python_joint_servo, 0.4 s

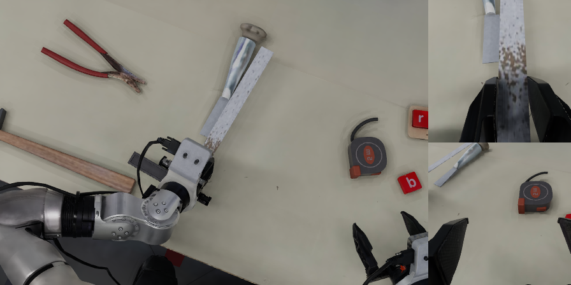R joints 3 -47 -19 -22 44 40 38, 288 -197 106, 71 59 -37, 57 -80 -17, 82. L joints -42 64 -64 -35 -88 8 59, 297 107 57, 78 -13 -61, -16 -99 0, 25. Camera 104 12 941, 25 9 -96, 36 -93 0
right.servo_j([0.055, -0.819, -0.338, -0.379, 0.767, 0.692, 0.663])
right.gripper.move(0.082)
left.servo_j([-0.734, 1.112, -1.122, -0.603, -1.543, 0.141, 1.036])
left.gripper.move(0.025)

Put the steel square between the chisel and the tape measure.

left.servo_j([-0.778, 0.794, -1.133, -0.585, -1.474, 0.209, 1.314])
left.gripper.move(0.000)
